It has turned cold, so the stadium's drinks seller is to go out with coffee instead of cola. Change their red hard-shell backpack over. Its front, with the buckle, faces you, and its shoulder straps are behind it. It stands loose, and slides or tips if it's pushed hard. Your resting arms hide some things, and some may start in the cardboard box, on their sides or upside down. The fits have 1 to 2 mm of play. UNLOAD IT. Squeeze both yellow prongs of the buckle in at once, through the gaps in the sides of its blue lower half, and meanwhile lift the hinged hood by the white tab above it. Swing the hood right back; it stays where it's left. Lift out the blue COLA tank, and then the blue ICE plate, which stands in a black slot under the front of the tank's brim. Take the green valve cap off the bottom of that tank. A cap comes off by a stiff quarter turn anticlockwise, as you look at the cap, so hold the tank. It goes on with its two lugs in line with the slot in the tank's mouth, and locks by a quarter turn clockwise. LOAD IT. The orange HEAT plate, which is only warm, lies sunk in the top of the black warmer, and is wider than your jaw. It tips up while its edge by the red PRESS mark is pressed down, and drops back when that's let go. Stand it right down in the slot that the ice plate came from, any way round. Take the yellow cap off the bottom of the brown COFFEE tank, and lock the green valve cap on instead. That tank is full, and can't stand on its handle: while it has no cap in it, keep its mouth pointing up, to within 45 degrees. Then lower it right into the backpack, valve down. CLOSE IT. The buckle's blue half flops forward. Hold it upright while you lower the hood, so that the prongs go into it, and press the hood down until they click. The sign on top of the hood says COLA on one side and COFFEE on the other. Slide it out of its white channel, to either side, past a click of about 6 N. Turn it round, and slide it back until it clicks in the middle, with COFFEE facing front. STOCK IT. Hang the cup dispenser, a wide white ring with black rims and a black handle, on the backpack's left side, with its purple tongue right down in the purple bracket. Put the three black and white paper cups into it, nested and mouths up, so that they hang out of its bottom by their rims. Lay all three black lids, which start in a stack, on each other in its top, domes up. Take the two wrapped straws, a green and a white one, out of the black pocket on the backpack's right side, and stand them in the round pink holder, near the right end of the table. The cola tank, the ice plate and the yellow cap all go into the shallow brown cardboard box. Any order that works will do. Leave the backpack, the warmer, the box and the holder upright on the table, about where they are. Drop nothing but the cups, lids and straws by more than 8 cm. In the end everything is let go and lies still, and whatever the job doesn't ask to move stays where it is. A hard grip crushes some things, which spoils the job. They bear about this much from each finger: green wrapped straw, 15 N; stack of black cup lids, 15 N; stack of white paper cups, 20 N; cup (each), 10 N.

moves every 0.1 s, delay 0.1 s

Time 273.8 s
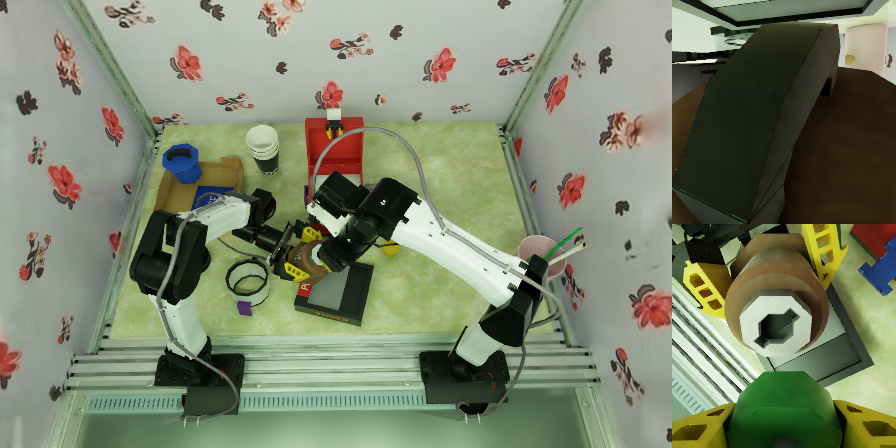C560 R498687336469595511570515570044 L485707341590520462539497592078

R484487511506501508490
R485487511506501507490
R485487510506500507490
R487488509505500506490
R490492507503500505490
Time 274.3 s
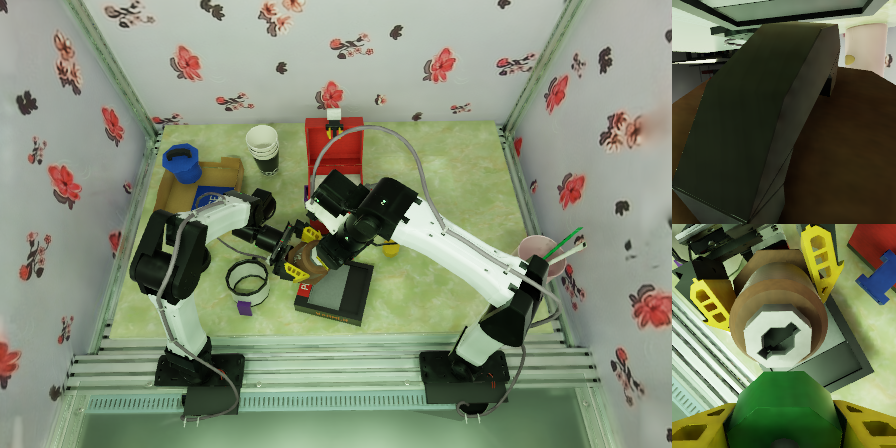C560 R495684338465593514570515570044 L485707341590520462539497592078

R494496504502500503490
R497500502
hold
hold
R501502499
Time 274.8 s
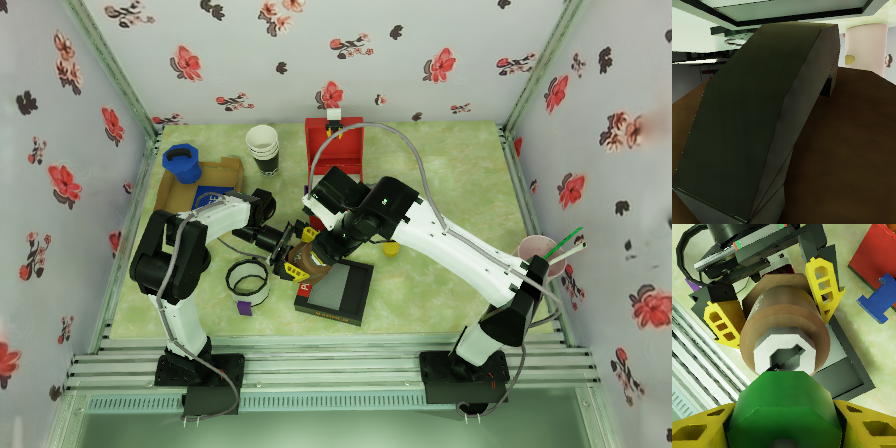C560 R493683339463591516569516571044 L485707341590520462539497592078

R501502499
R501502499
R501502499
R501502499
R501502499
R501502499
R501501499
R501501499
R501502499
R501501499
R501502499
R501501499
R500508499501500501490
R498512500502500502490
R498510500502500503490
R495498502505500506490
R494492504506501508490
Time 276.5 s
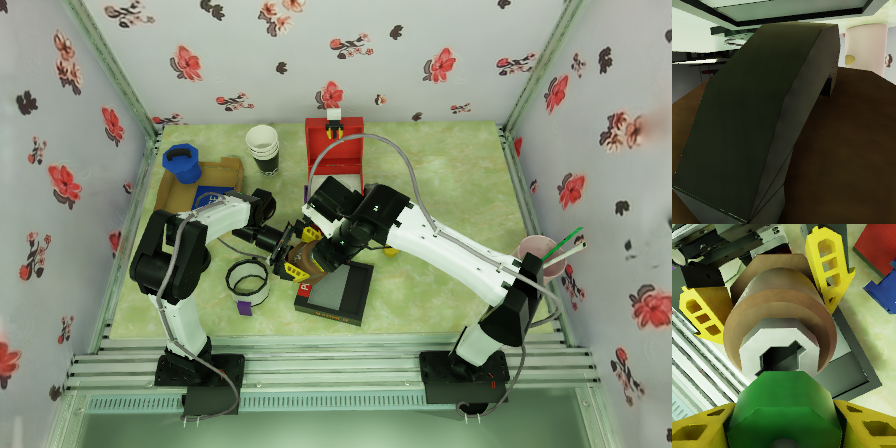C560 R493691338466593514569515570044 L485707341590520462539497592078

R495492503506501508490
R497490503506501507490
R496490503505500506490
R496490503505500506490
R496492503504500505490
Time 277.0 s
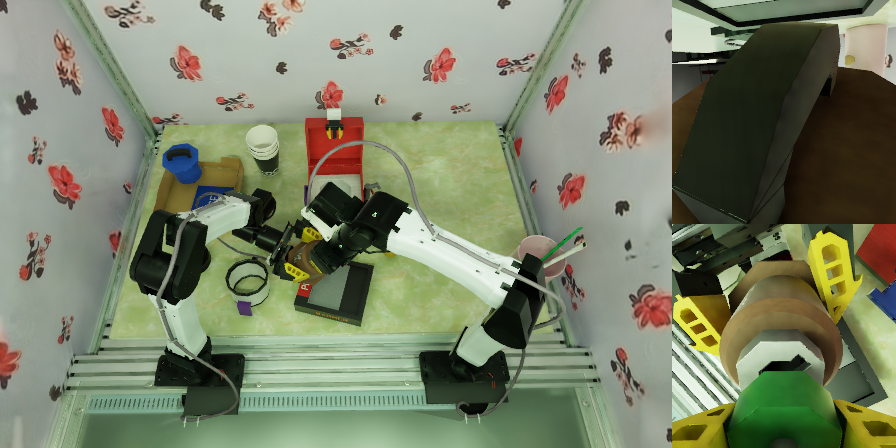C560 R492693339463592516569515570044 L485707341590521462539497592078

R497492503504500505490
R497491503504500505490
R497490503504500505490 L500498500
R497490503503500505490 L500498500
R497489503503500504490 L500497500
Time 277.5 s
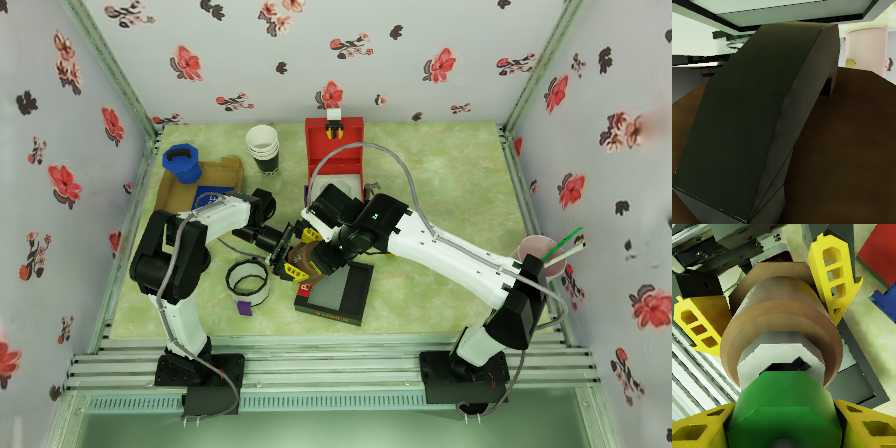C560 R492694339463591517569515571044 L485707341590522462539497592078

R497489503503500504490 L501497500
R497490503503500504490 L501498500
R499491502503500503490 L500498500
R500493501
R502496500
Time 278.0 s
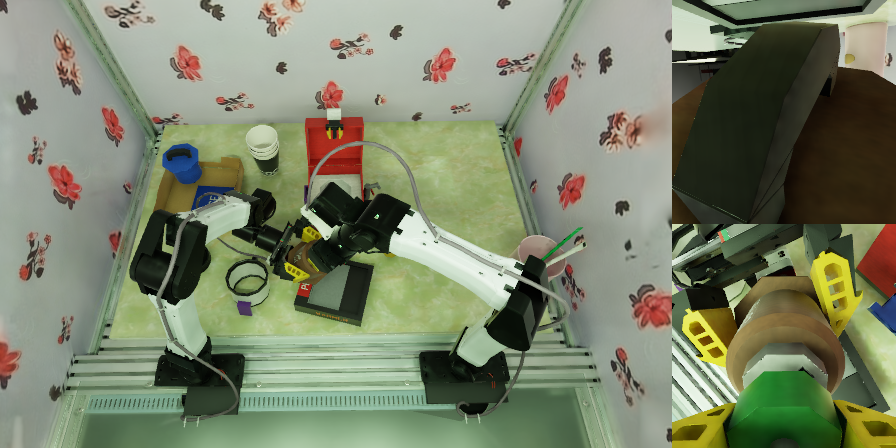C560 R491692340459589519569516571044 L485706342591520463539496592078

R502499499 L499502499
R502500499 L500502499
R502500499 L500502499
L499502499
L499502499
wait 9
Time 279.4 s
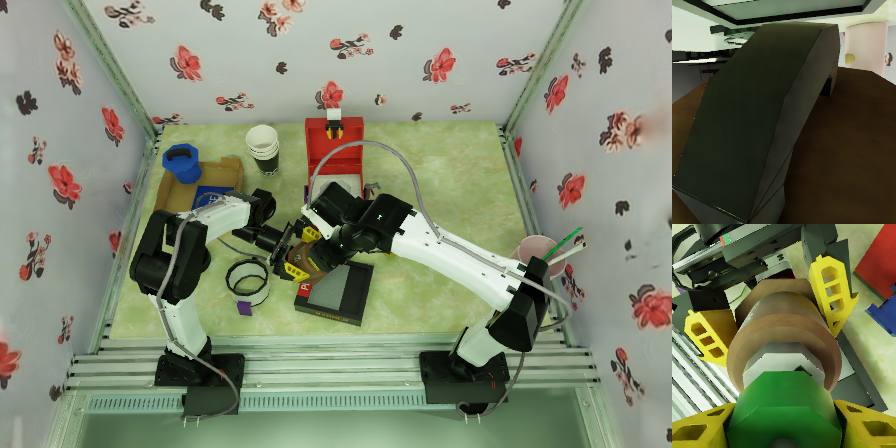C560 R491691340460589519569516571044 L485707341590520462539497592078

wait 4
R499499500500501501490
R498500500
hold
R498501500
R497503501
R497504501
R496505501
R496506501
R495508502
R494510502
R494511503
R492512504
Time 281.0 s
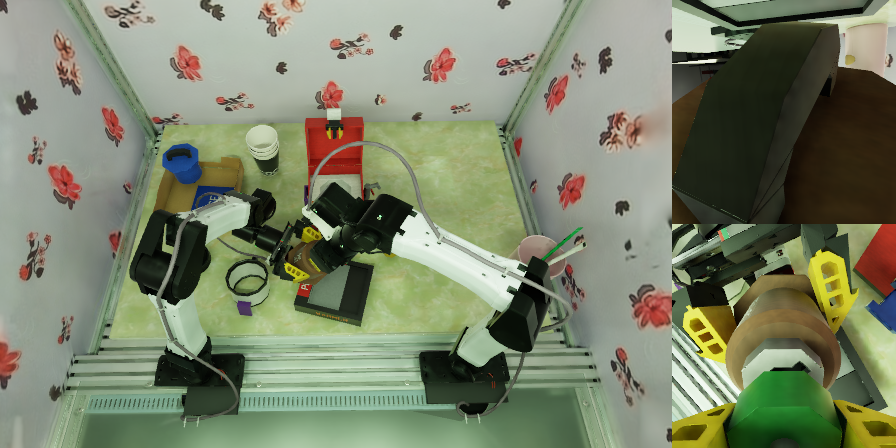C560 R491692339460590519569515571044 L485707341590520462539497592078

R491512504
R491511504
R492510504
R493509504
R493509504
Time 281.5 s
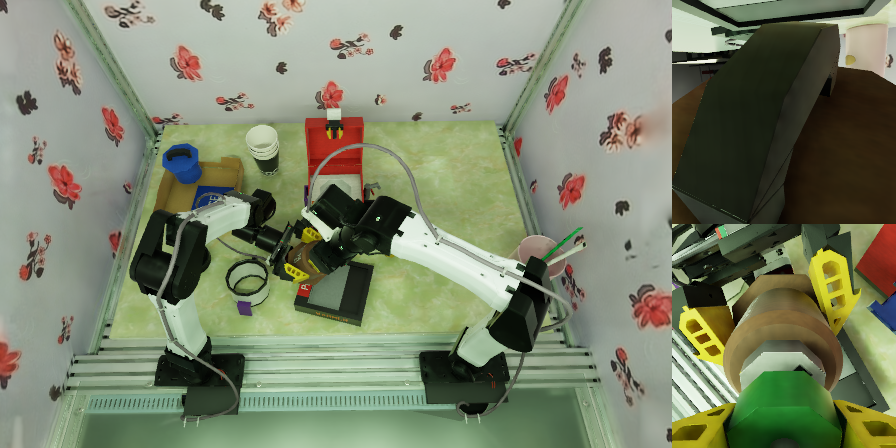C560 R491693339460590519569515571044 L485707341590520462539497592078

R493509504
R493509504
R494508503
R496507502
R497506502
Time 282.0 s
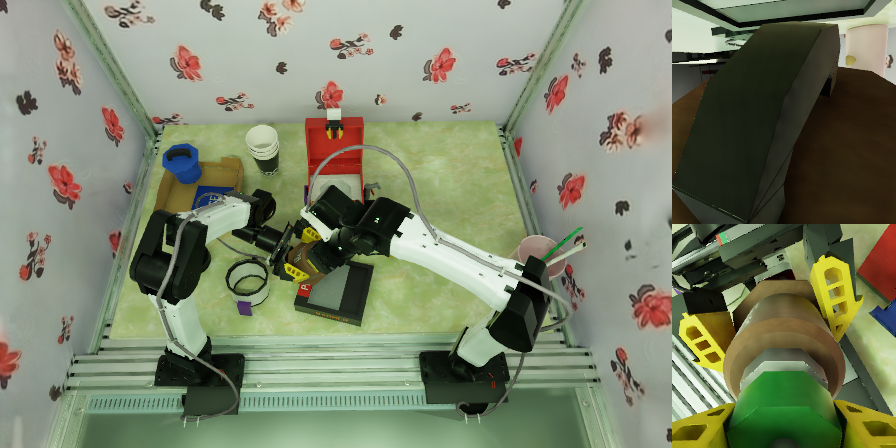C560 R490694340459589520569516571044 L485707341590521462539497592078

R498505501
R498504501
R499503501
R499502501 L501498501
L501498501
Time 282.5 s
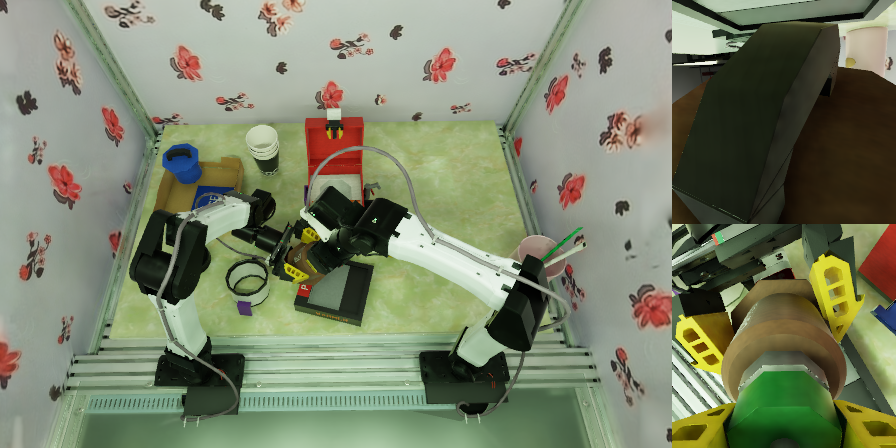C560 R490695340459589520569516570044 L485707341590522462539497592078

L501497501
L501497501
R498502501 L501497501
R498504502 L501497501
R497504502 L501497501
R498505501 L501497501
R498505500498503501490 L502497500
R498504500496506502490 L502497500
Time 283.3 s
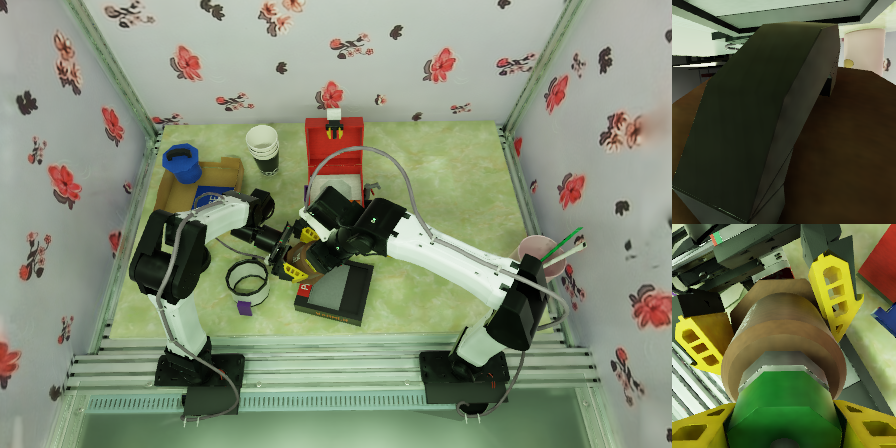C560 R489695340459589520570516570044 L484708342590522463539497592078

R498504500488523506490 L502497500
R499504500481539509490 L502497500
R499503500473554513490 L502497500
R500503500469564515490 L502498500
R500503500466569517490 L502498500
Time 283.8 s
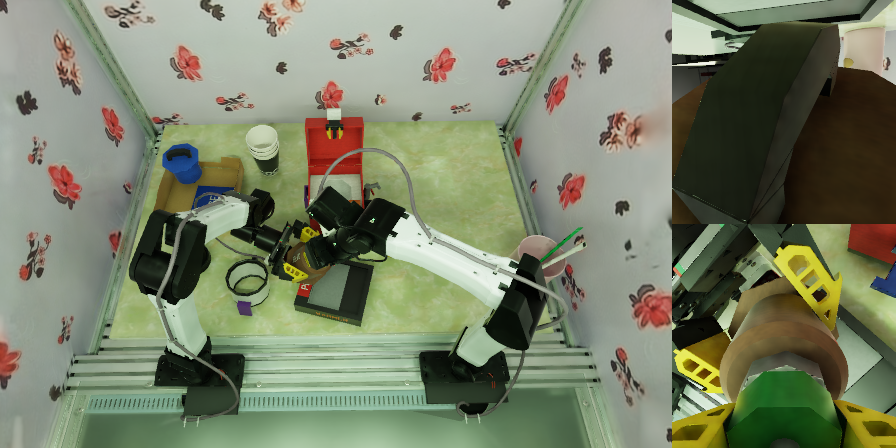C560 R488695340460589520591537520044 L484707342590522463538497592078

R500503500465572518490 L502498500
R500503500466571517490 L502498500
R500502500466569517490 L502498500
R500502500471559514490 L502497500
R500502500476549512490 L502497500
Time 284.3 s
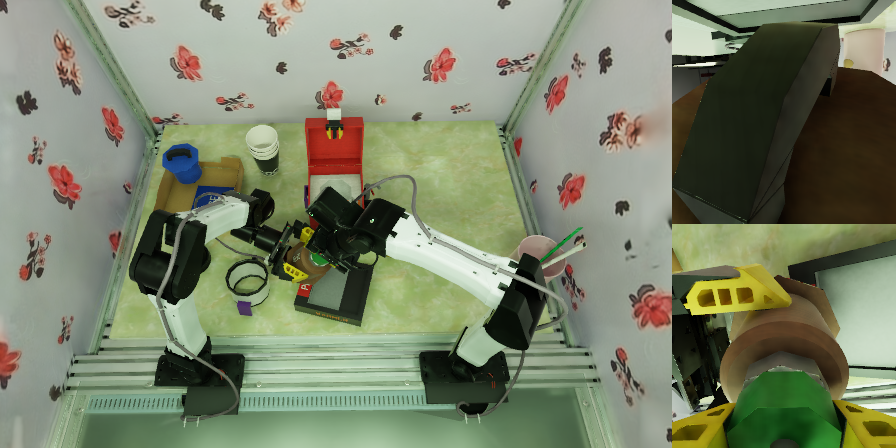C560 R487695341460589521566544439044 L484708342590522463539497592078

R500502500484533508490 L502497500
R500502500490520505490 L502497500
R500502500494512503490 L502497500
R500502500494511503490 L501497501
R500502500494511503490 L501497501501500497490
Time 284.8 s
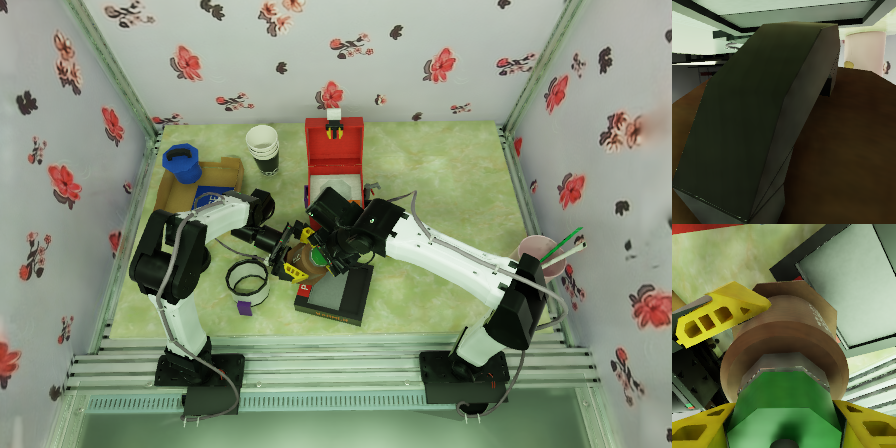C560 R488695341461590521555541428044 L484708342590522463538499592078

R500502500494510503490 L501497501501500497490
R500502500494510503490 L501497501502500497490
R499502500494510503490 L501497501502500497490
R500500499497504501524 L501497501502500497490
R502499499500498499524 L501497501502500497490
R502499499500498499521 L501497501501500497490
R505499498500498498500 L499504501
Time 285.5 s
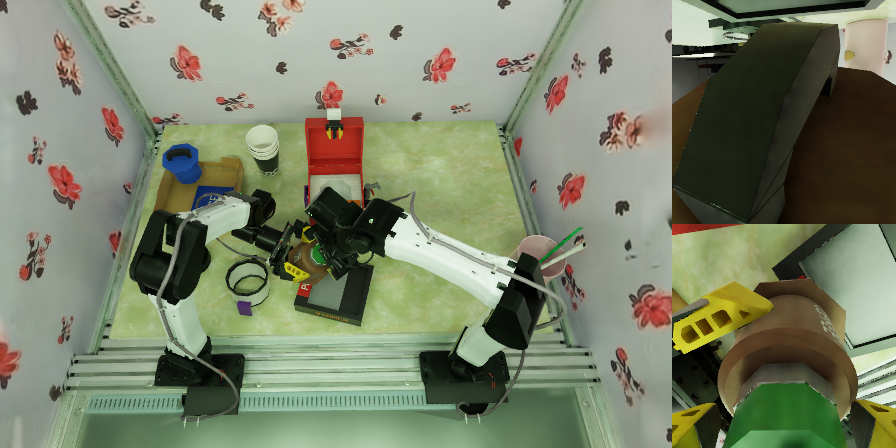C560 R487695341460589521554542427066 L485705341591517463538497592078

R505498497 L497506502502500503490
R505498497 L497506502501500503490
R505498498 L498506502501500503490
R505498498 L498506501501500504490
R505498498 L498506501500500504490
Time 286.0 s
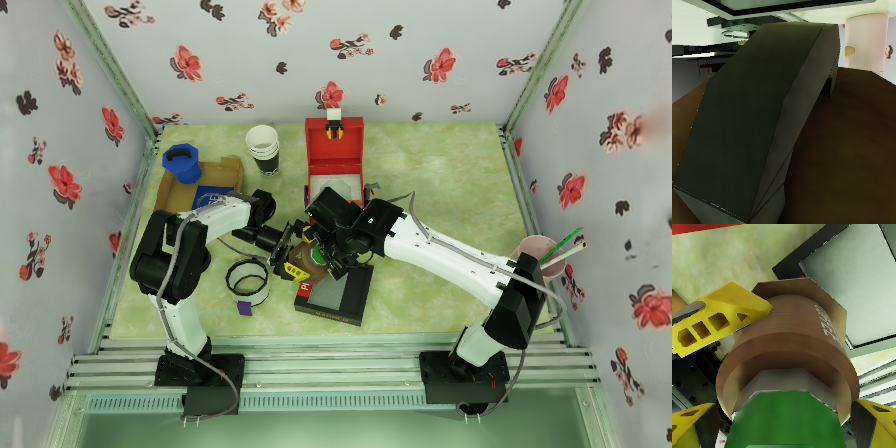C560 R487695341460589521554542427066 L485705341591517463539496592078

R505498497 L498506501500500504490
R505498497 L498505501501500504490
R505498498 L499505500501500503490
R504498498 L499504500
R503497498 L499503501
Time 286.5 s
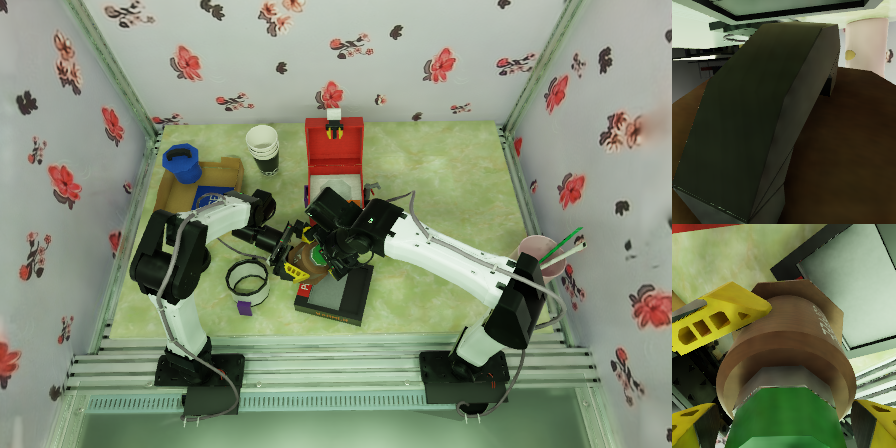C560 R488696341461590520556540428066 L485706341591519462539497592078

R502497499
R501496500
R500496500
R499496500
R499496500
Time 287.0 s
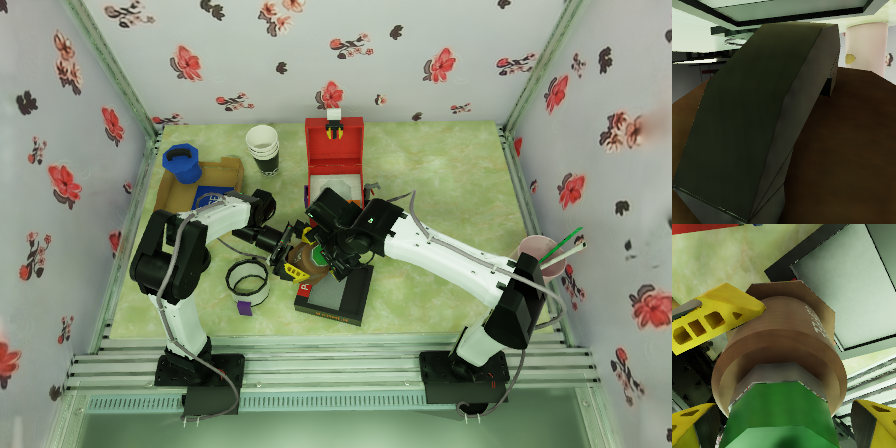C560 R488696341462590520556540428066 L485707341590520462539496592078

R500497500
R500497500
R500498500
R500498500
hold
R500498500
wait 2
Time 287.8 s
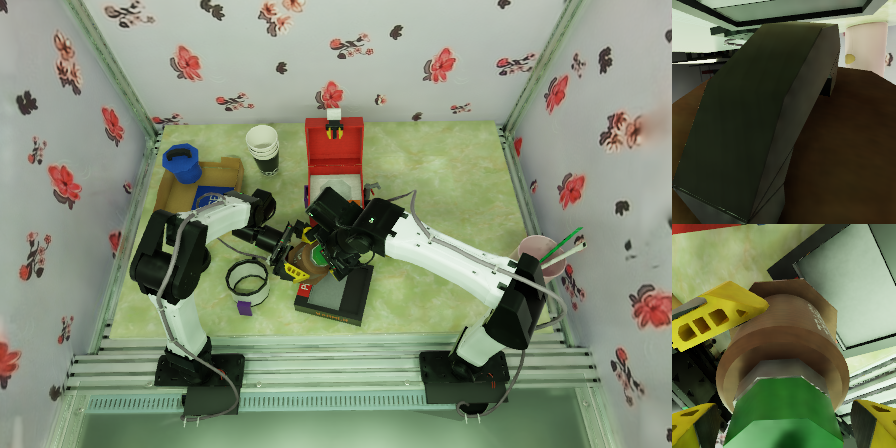C560 R488695341461590520556541428066 L485707341590520462539496592078

hold
hold
R503492498
R507485496
R513472493501499501500
R518465491501498502500
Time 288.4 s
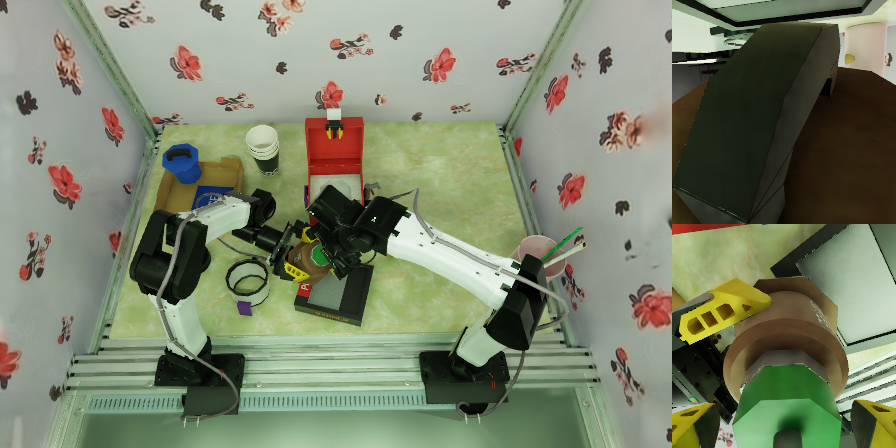C560 R489689340459589522555543429066 L485707341591520463539496592078

R518471491
R521474493504493502500
R524477495507488503500
R521481498511483504500 L500499499503501500490
R516487500514480504500 L500499499506501499490
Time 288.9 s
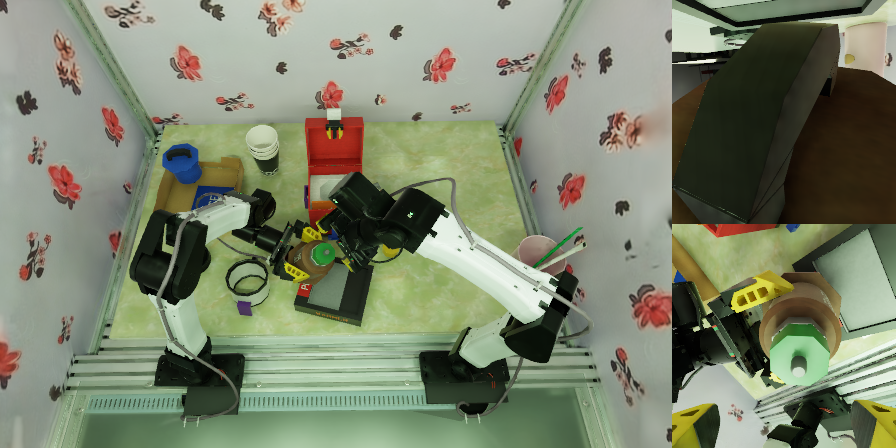C560 R497675339452583528556554437066 L485707341591520463539496592078

R509499501515478502500 L500498498512503498490
R501504505516477501500 L500498498519504496490
R495502508518476503470 L500496497523506496490
R493498509520476505470 L501495497526507495490
R492496509522477506484 L501492497527507495490
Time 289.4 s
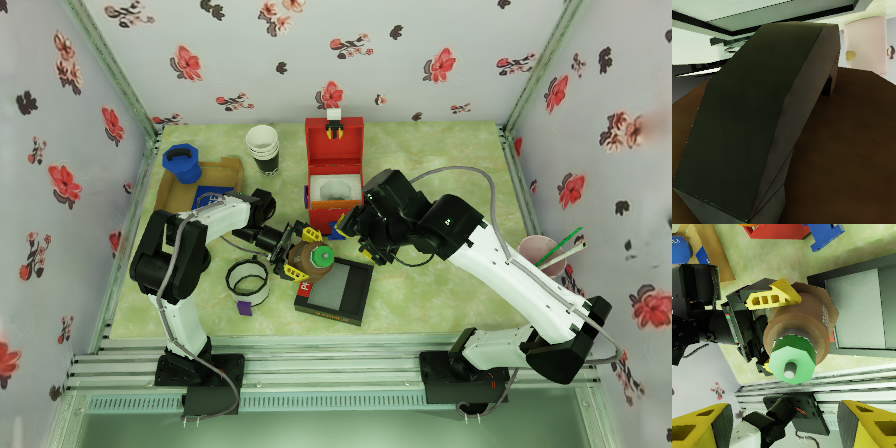C560 R503674339445578530568563463037 L485708342590522463541482589078

R491495508523477507500 L501489497528508495490
R489494508524477508500 L501487497529508495490
R489494507524478508500 L502485498529508494490
R488494507525478508500 L502485497529509494490
R487493506525478508500 L503485497529510494490
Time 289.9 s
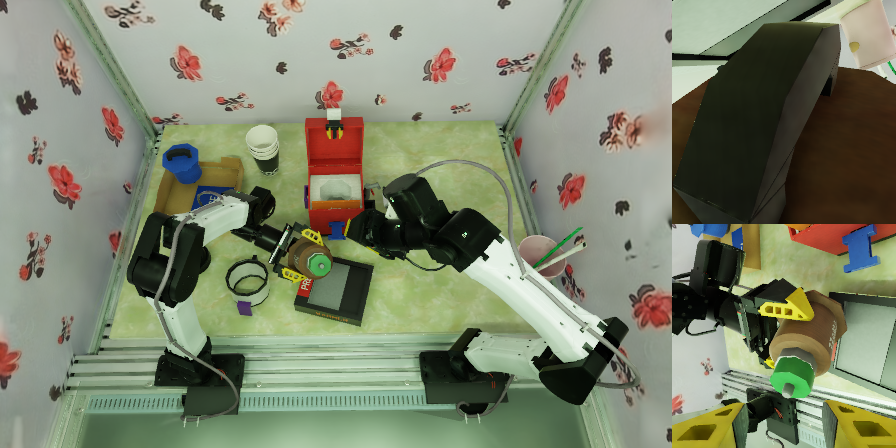C560 R505674340433566533570572499037 L484708342589527464545454577078

R487493506526478508500 L503485496528510495490
R487492506526478508500 L503485494528510495490
R487492505526478509500 L503484493527511495490
R487491504527479509500 L503484493528511495490
R487492503528479509500 L503484494528511495490
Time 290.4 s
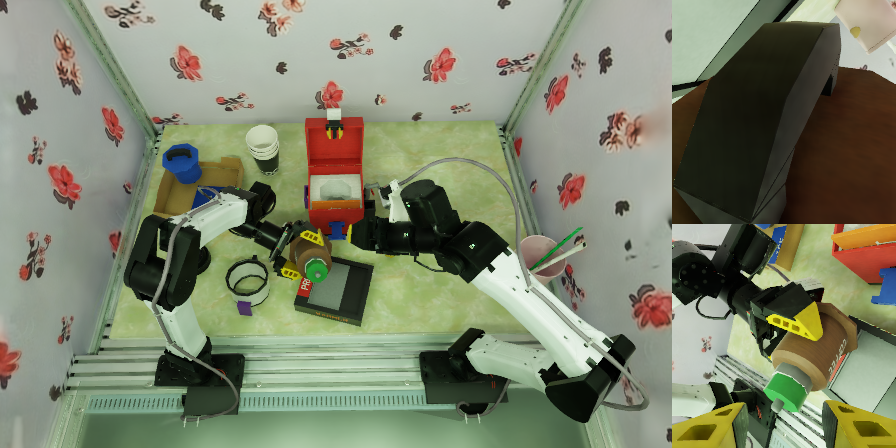C560 R505674341422554533563571532037 L484706342588531464548433557078

R487491503528479509500 L503485494528511495490
R488489503529479509500 L503485494527512495490
R488489503529480509500 L503485495527512495490
R488488501530480510500 L502485494528512495490
R489488501530480510500 L502486493528512495490
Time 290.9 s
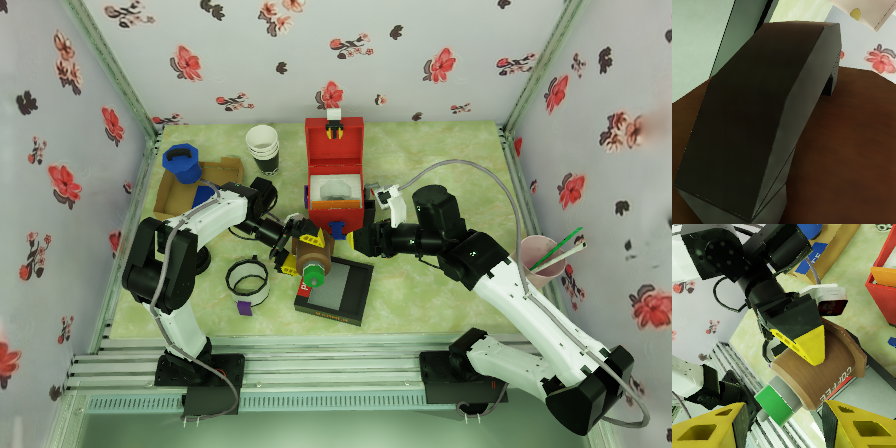C560 R504674342413540529549561562037 L484705342586536464548419533078

R490488500523484509500 L502485493528512495490
R491488500517488508500 L503485494528513495490
R492490499511492506500 L503485495528513495490
R494494500508494505500 L502485495528513495490
R495497500506495504500 L502484495528512495490
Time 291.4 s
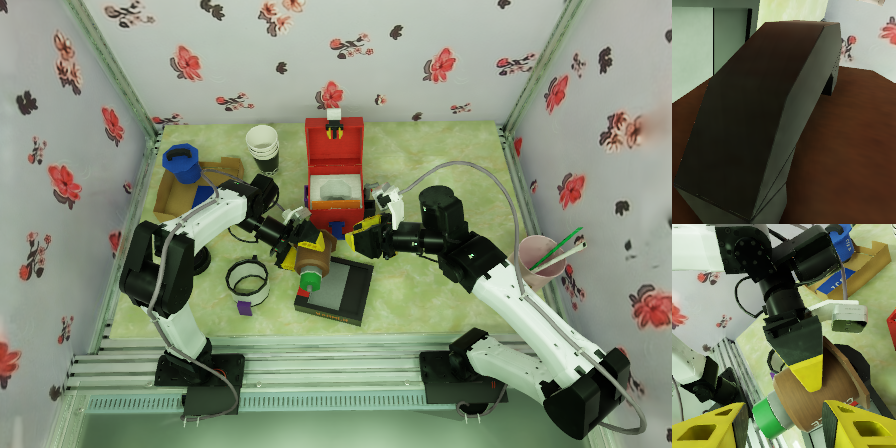C560 R503672342409533526541554574037 L485704342584541464546411505078

R495497500505496504500 L502484494528512495490
R496497501504497503500 L502483494528513495490
R497496501503498503500 L502484495529513495490
R498496502502499502500 L502484496529513495490
R499499502 L501484495529513495490
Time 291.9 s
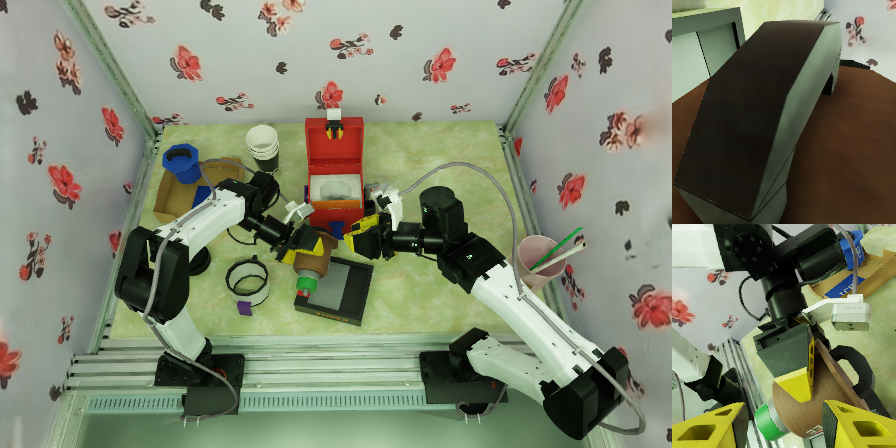C560 R502671341407529524536552577037 L484703341582545465540411478078

L502483495529513495490
R500502501 L502482496529513495490
R500503501 L502482496529513495490
R500503501 L502481497530513495490
R500503501 L502481497530513495490
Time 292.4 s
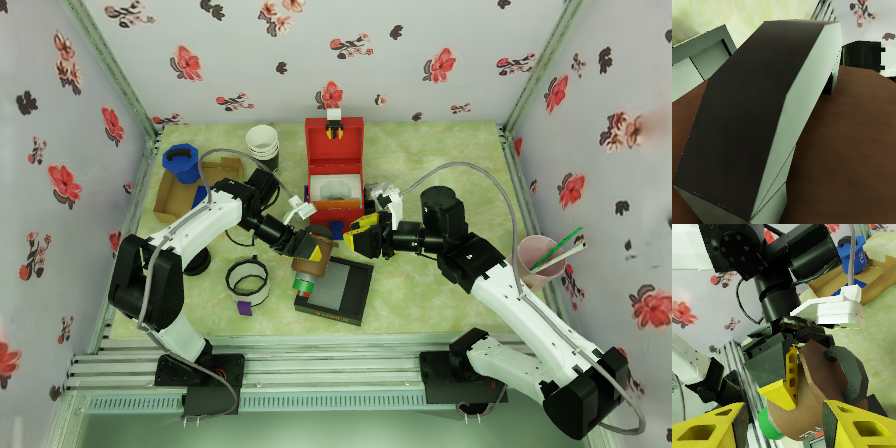C560 R502671342407528524536552577037 L484700341580550468532418452078

R500503501 L503480497530513494490
R500503501 L503479498530513494490
R500503501 L504479499530513494490
R500502501 L504478500531513493490
L505477500531513493490
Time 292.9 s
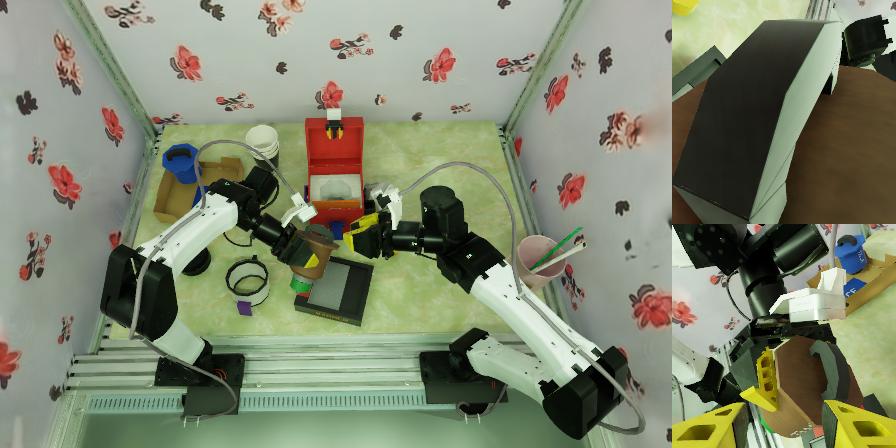C560 R502671342407528524536552577037 L484697340579553470521430432078

L506476501530512492490
L507476502529512492490
L507478503526510493490
L507478504525509493490
L508478505525509493490
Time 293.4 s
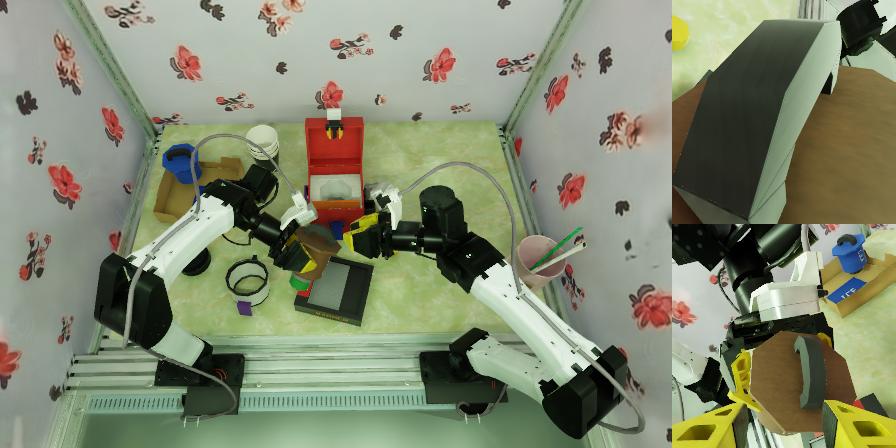C560 R502671342407528524536552577037 L484694339580554472509444418078

L509476505525509492490
L509477506523508493490
L507479505520506494490
L506481505517504495490
L506482504515504496490
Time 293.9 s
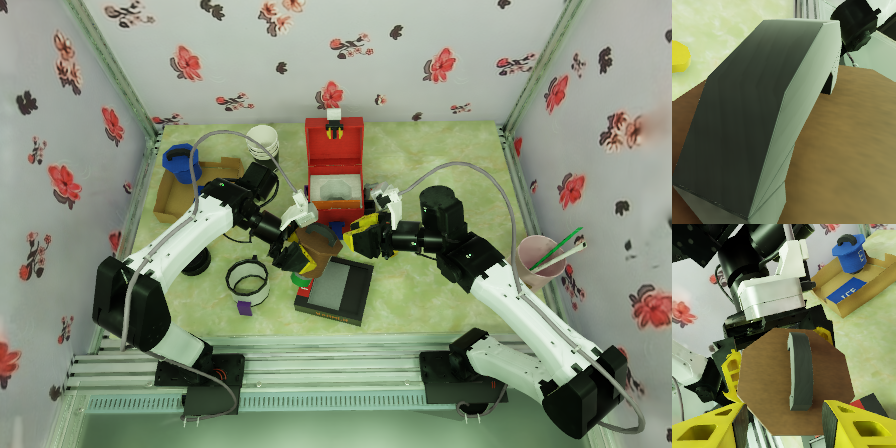C560 R502671342407528524536552577037 L485692340580554473504451413078

L506483504514503496490
L506483504514503496490
L505485504512502497490
L503490504508501498490
L502497503504500499490
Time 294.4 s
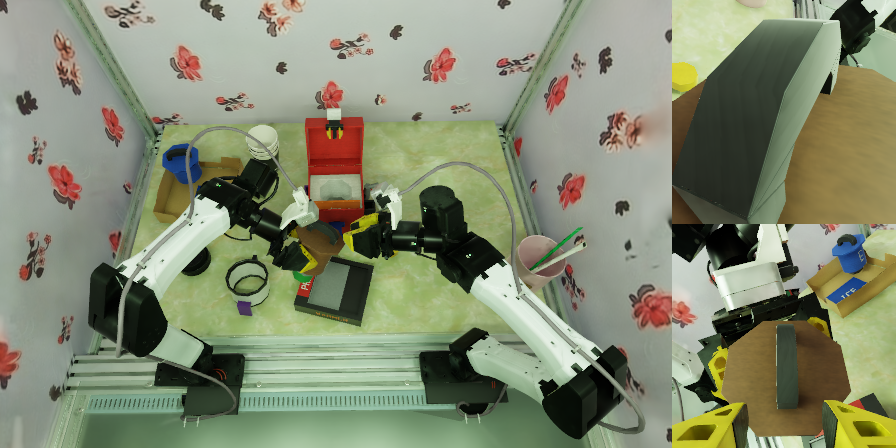C560 R502671342407528524536552577037 L487687340581554478500462408078

L501502502
L500503500
L500503499
L500503499
L500503499
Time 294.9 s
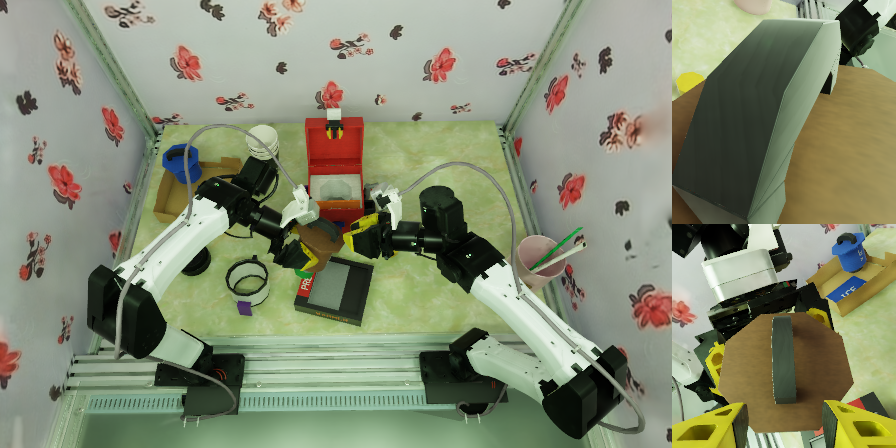C560 R502671342407529524536553577037 L487687341581554479500464407078

L499503499
L499503499
L499503499
L499503499
L499503498
L499503499
L499503499
L500501499
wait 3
R497500501501500501500
R493500503
R487500505503500502500
R483499508504501503500
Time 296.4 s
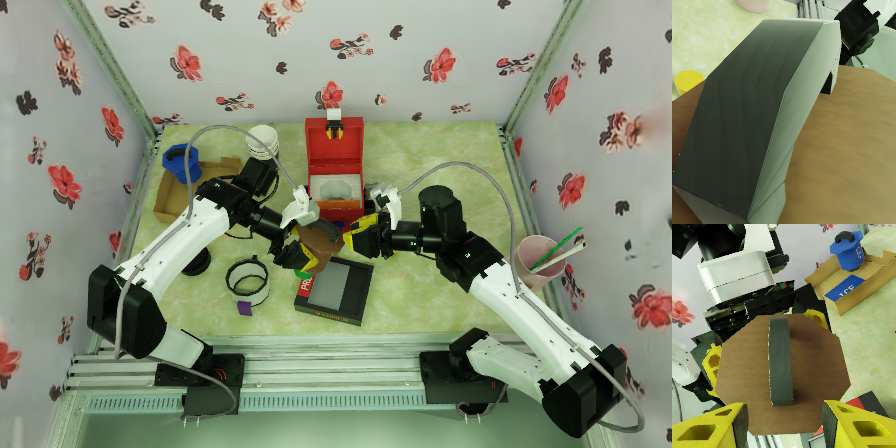C560 R501673343408530524538553576037 L487688341581554478500463407078

R480496508505500504500
R481496509505501504500
R483496509505501504500
R488494506504501504500
R490492505504501504500
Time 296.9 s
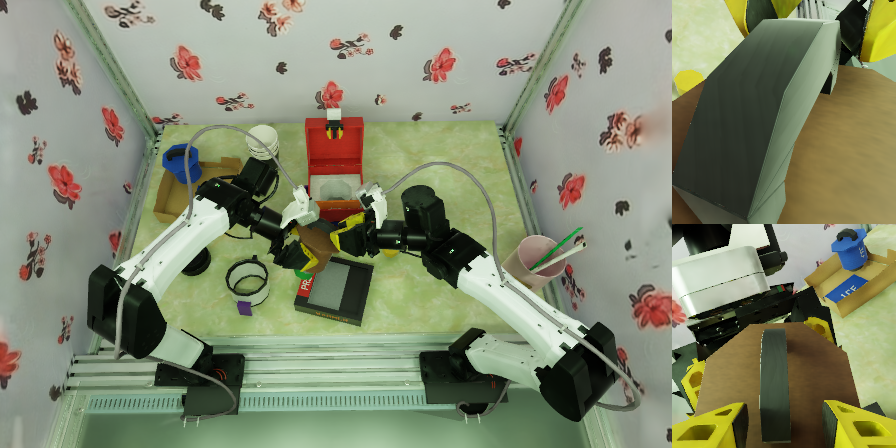C560 R495675345408530524537552577037 L487688341581554478500463407078

R490493505504501504500
R488494504503501504500
R488494505503501503500
R488493504503500504500
R490492504504500504500
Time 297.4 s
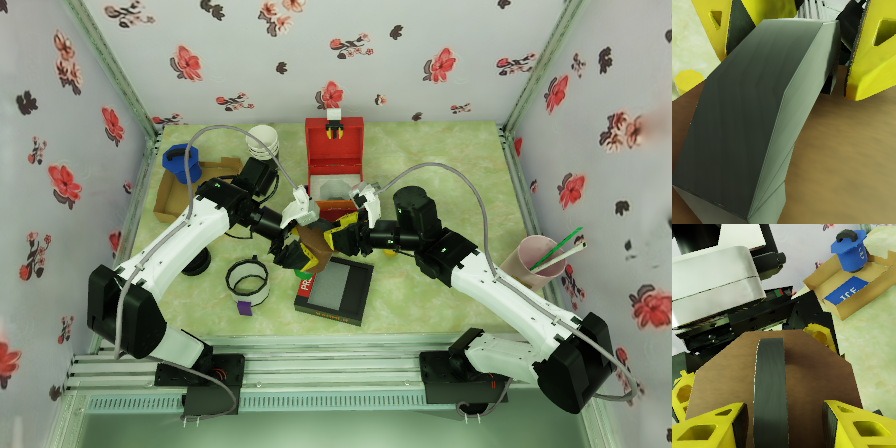C560 R492677346408531525538552577037 L487688341581554478500463407078

R492489504504500504500
R494487503504500504500
R495487502504500504500
R496486502504500505500
R496486501504500505500
R495486501504500505500
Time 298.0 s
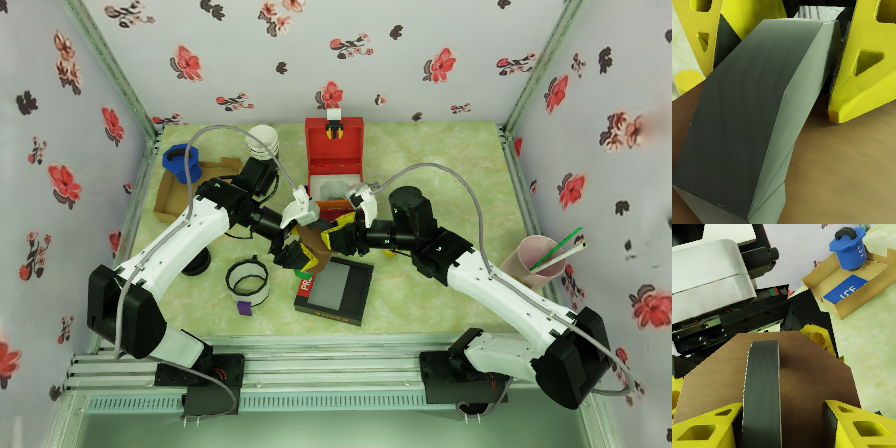C560 R491676346408529525538551577037 L487688341581554478500463407078

R496489501503500504500
R498492501502500503500
R499495501
R500497501
hold
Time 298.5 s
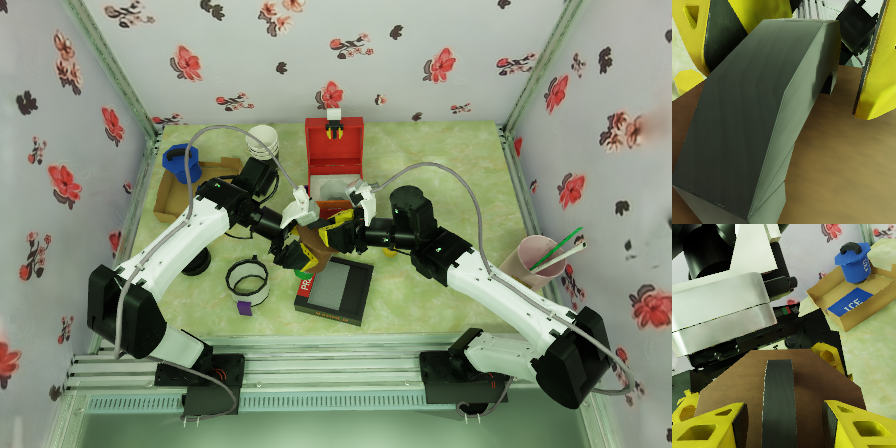C560 R490674346407526526536550579037 L487688341581554478500463407078

hold
hold
R500500500500500499464
R500500500500500499464
R500500500500500499485
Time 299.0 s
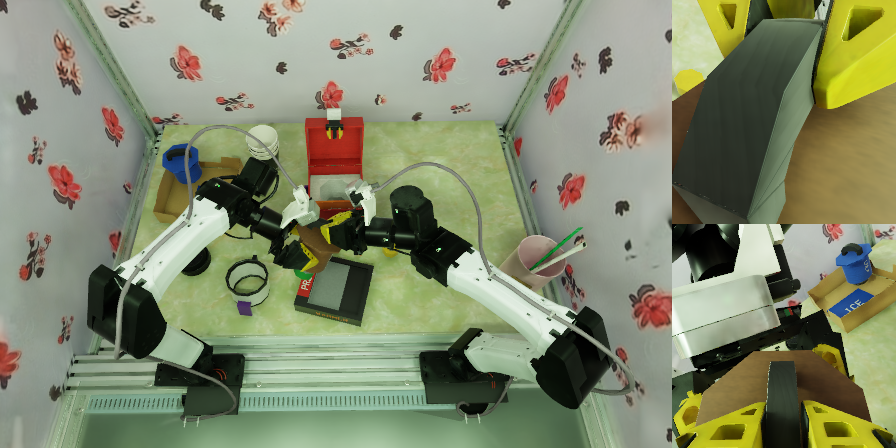C560 R490674346407526525535551579014 L487688341581554478500463407078

R501501501500501499487
R501501501500501499487
R501501501500501499487
hold
hold
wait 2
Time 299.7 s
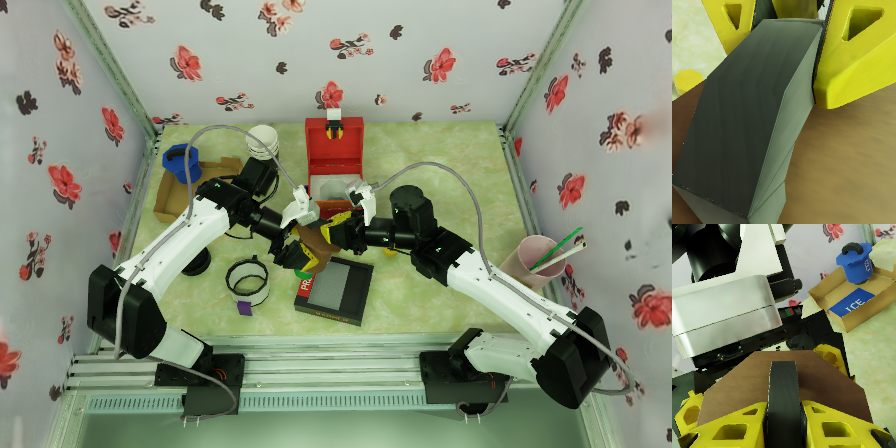C560 R490674346407526525535551579014 L487688341581554478500462407078

L500501500500501500516
L499501500500501500516
L499501500500501500514
R499497498 L499502501
R499496497501498502490 L499502501
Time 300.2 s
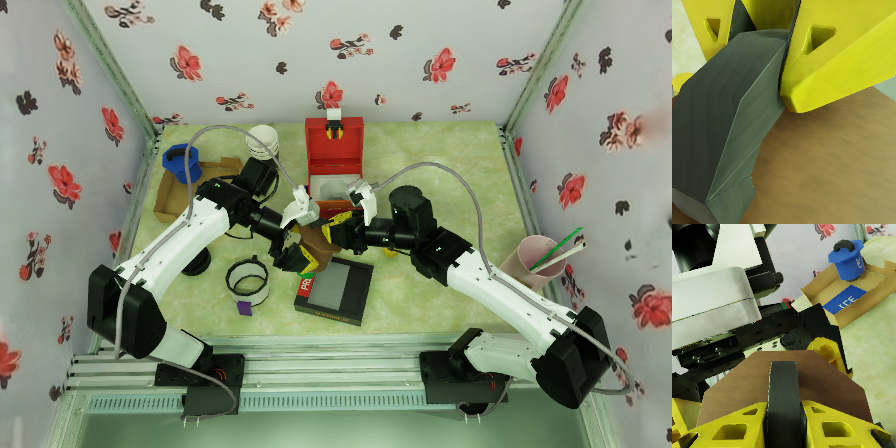C560 R490675347408528528539551577014 L487687341582553478499462407093

R498496497501498502490 L499502501
R498496497501498502490 L499502502
R499496498 L499502502
R499497498 L499502502
R499496498 L499501502
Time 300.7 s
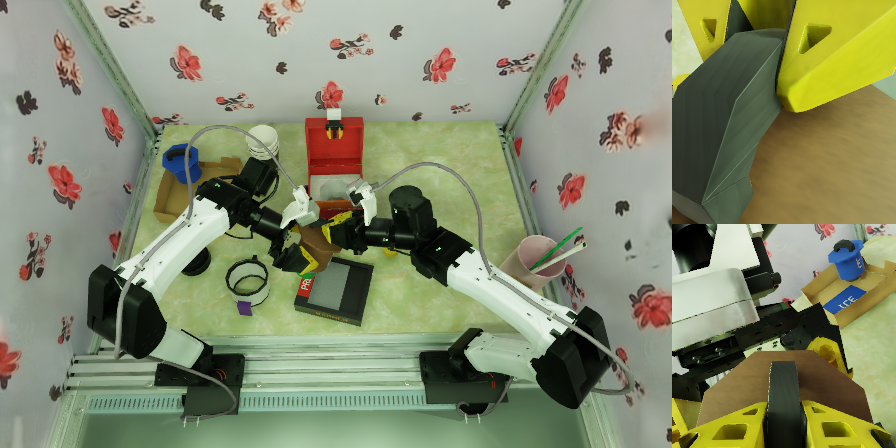C560 R490675347408528527539551577014 L487687341582553477498463407093

R499496498 L499501502
R499497498 L500501502
R499497498
R499497498
R499497498 L500499502
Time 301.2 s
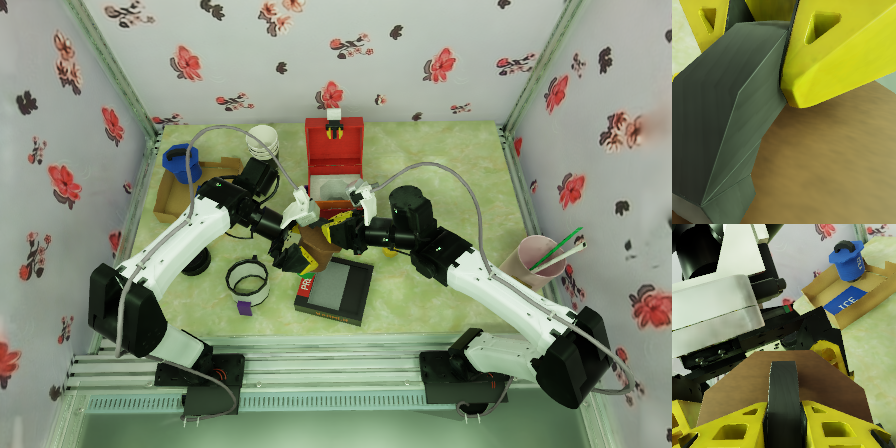C560 R490674347408527527538551578014 L487688341582553477498463407093

R499499498
R500500499
hold
hold
hold
